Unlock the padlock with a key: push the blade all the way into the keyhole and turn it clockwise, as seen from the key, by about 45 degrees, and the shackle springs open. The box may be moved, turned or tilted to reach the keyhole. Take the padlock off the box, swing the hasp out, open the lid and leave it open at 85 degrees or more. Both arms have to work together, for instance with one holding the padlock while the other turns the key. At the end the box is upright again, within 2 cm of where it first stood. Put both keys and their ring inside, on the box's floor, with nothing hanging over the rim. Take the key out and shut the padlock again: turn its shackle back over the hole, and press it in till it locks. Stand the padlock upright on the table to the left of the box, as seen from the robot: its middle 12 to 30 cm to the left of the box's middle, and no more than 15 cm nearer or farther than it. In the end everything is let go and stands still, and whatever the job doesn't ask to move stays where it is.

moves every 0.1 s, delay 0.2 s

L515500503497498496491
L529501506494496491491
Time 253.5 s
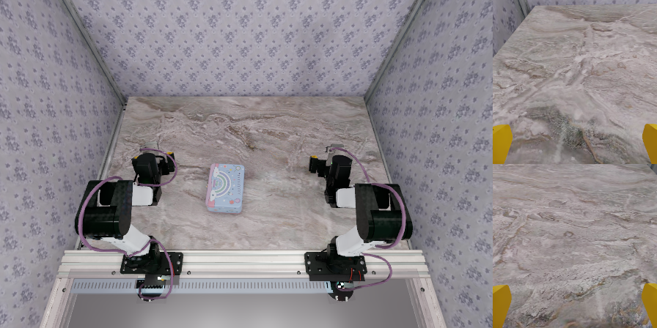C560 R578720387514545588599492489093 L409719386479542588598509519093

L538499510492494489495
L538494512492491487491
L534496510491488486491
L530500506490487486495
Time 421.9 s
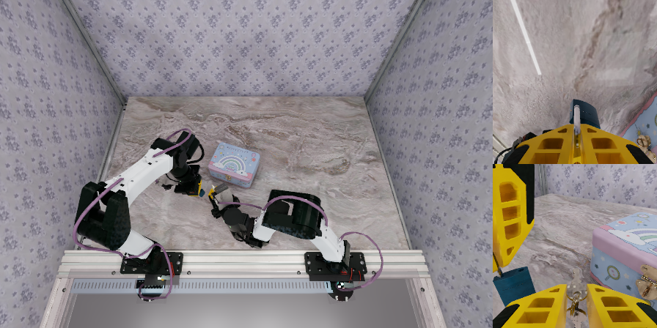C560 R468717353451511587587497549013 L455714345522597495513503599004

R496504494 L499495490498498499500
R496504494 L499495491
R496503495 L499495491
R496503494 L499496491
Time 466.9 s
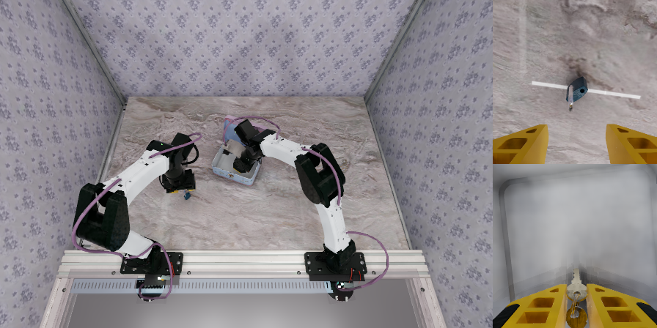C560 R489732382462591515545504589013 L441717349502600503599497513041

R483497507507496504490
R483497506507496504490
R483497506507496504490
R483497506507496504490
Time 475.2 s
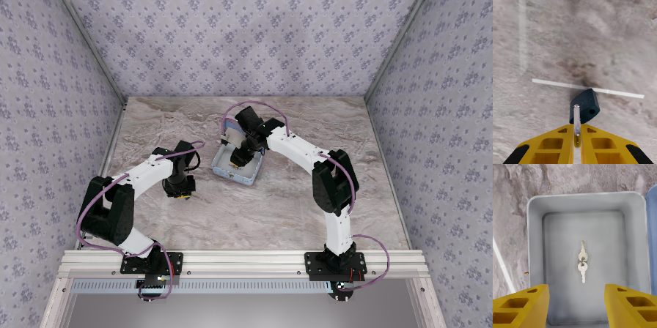C560 R488711380457588521541498591039 L441727348501600500599499514004

R470479480514506518500
R462468485519508524500
R472473488516508520500
R469473488516509521500 L501489499499500499500
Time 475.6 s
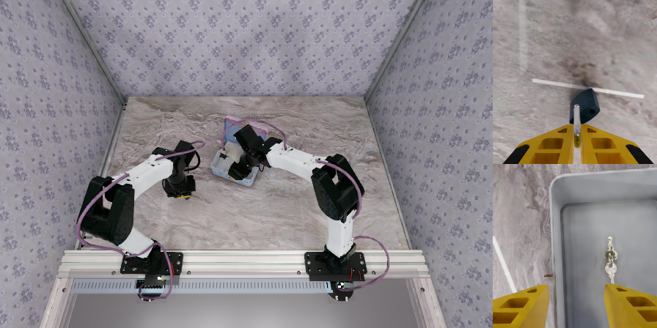C560 R484719369450583525544499590039 L441727348501600500599499514004

R465469491519511525500 L502479499498500498500
R472468493517510522500 L501479499
R468468487516509524500 L503476493496500494500
R465466487517510526500 L505474486492501491500
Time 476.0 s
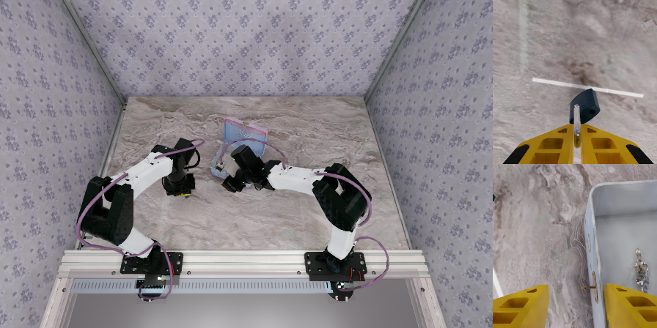C560 R477722360441573535548496588039 L441722349501600500599499515004

R472466492515510523500 L505477487493501492500
R469466487515510525500 L509474485491502488500
R467467486516511527500 L511472481487503485500
R474471490514510524500 L509477482489503487500
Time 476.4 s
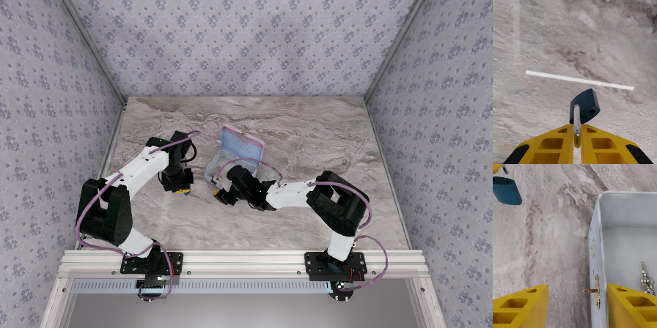C560 R470721354433560545552494585039 L442716348508599494598493517004

R473476487513510523500 L508486485492503491500
R476476490512511523500 L506496486494504495500
R477477489512511523500 L504498489496503496500
R483477492509509519500 L503499493497503497500
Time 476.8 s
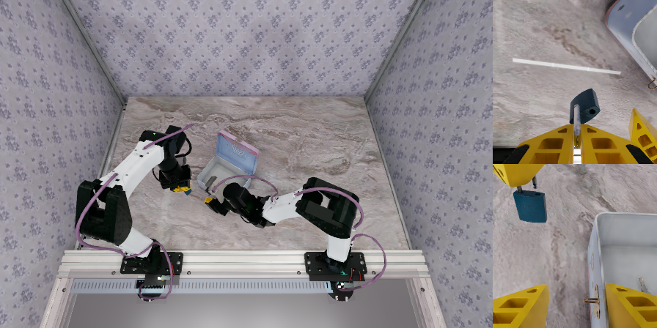C560 R463720348428543554557493582039 L444710346517598487597486518004

R488483493507508516500 L503499494498503497500
R491488494505507514500 L502499496499502498500
R492490492505507513500 L501500497
R493493491503505510500
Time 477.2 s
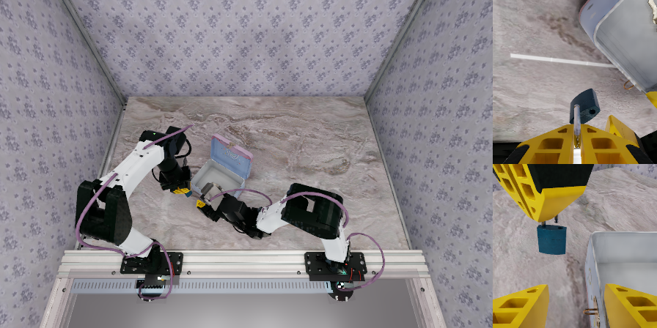C560 R457716345426527561562494578039 L444710344519597485597484516004

R494497491502505508500
R494499491501504507500
R494501491501504506500
R493503490501503505500
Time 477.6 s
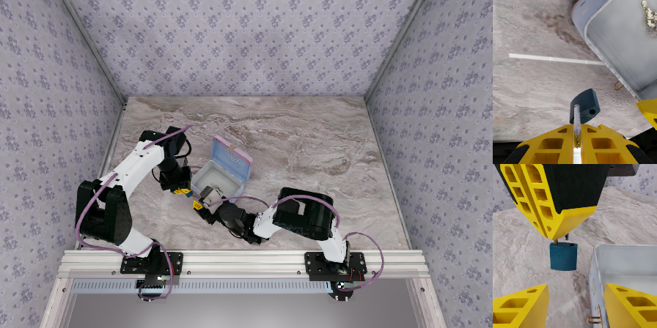C560 R456714343426517565565496576039 L445710344519597484597483516004

R493505490500503503500
R494506492
R496508494
R497508495
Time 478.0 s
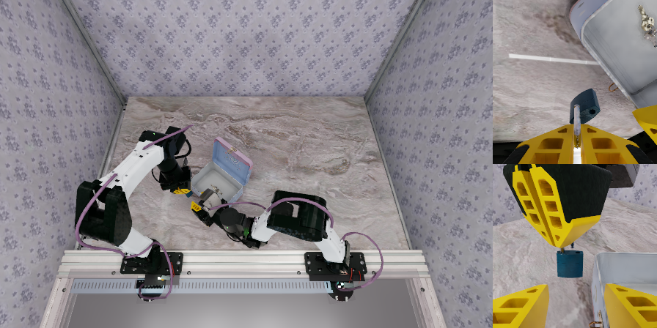C560 R454713341426511567567497574039 L444710344519597485597483516004

R497509495
R497509495
R497509496
R498509497
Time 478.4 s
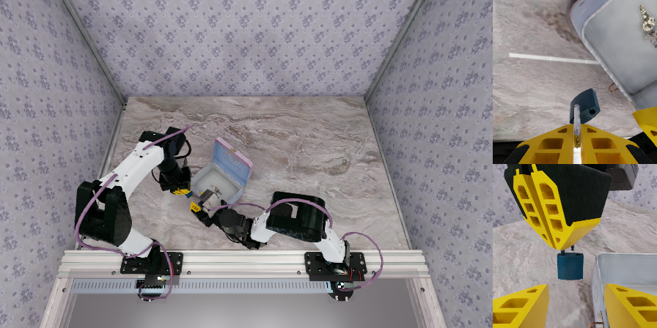C560 R454712341427510567568498574039 L444710344519597484597483516004

R499509498498499497500
R500509498499499497500
R500509498499499497500
R500509499499499497500
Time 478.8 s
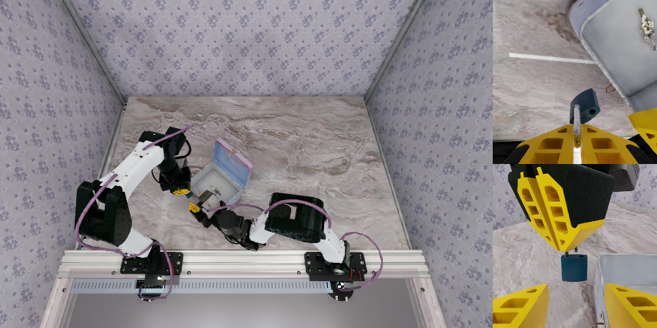C560 R454712340427510568568499573039 L444710344519597484597483516004

R500509499499499497500
R501509499499499497500
R501509499499500497500
R501509499499500497500
R501509499499499497500
R501509499499499497500
R500502499499499497500 L498496501
R499496499499499497500 L497492502
R496492501499499497500 L496488502
R494488502 L495484502
R491487505 L496481504
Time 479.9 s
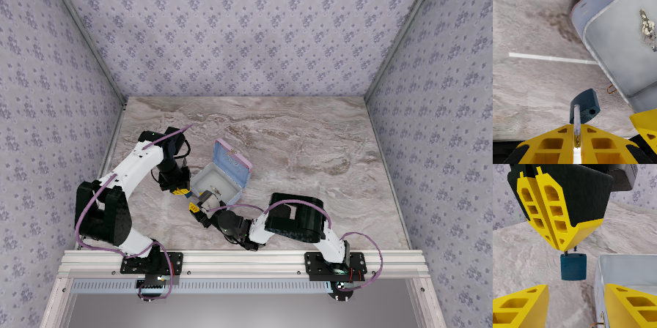C560 R453712340427511568568498573039 L443710343519597484597484517004

R490487506 L496481504
R490486507 L497484502
R491485508 L498488501
R491484509501500503500 L498491500
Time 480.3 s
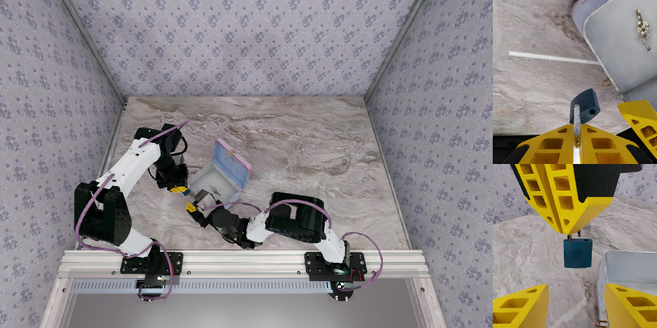C560 R450714341428516567568497573039 L442706345520597484597483518004

R491484511502500504500 L499492501
R490484512502500504500 L500492502
R492483511502500504500 L500492503
R495484510502500504500 L500492503
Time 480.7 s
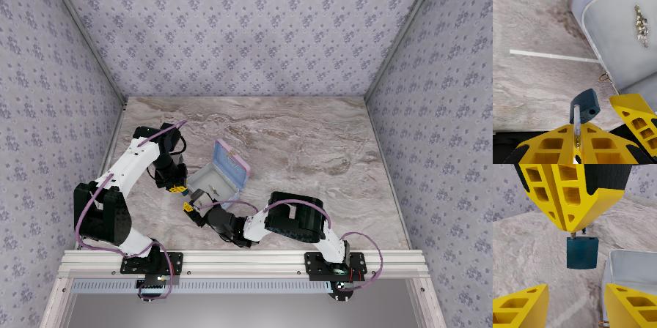C560 R448714341427517567567497574039 L442706344519597483597484518004

R497484509503500504500 L500494503
R498483509503500505500 L500497501
R499483509503500505500
R499483509503500505500
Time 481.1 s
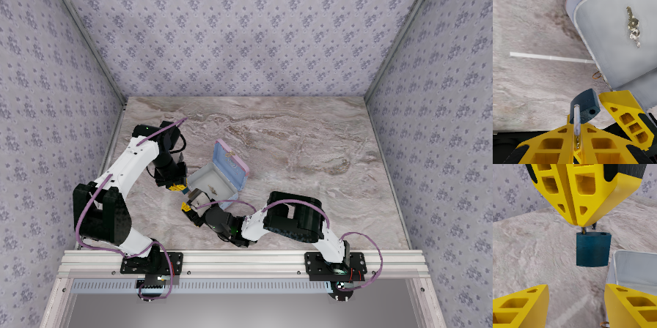C560 R447714341427518566567497574039 L442704345520597484597483516004

R499484509503501505500
R499484508503501505500
R499484505503501504500
R498485501503500504500
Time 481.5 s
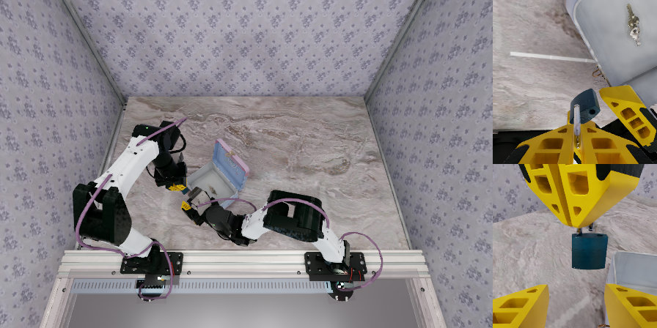C560 R447714343427517566567497575039 L442704345520597484597483516004

R498485500502500504500
R498486500502500504500
R498488499501500504500
R499490499501500503500
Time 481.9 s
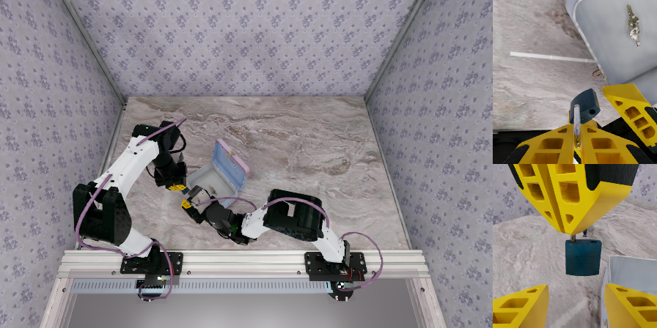C560 R446713344427516566567497574039 L442704345520597484597483516004

R500493499
R500495500
R500496500
R500496499
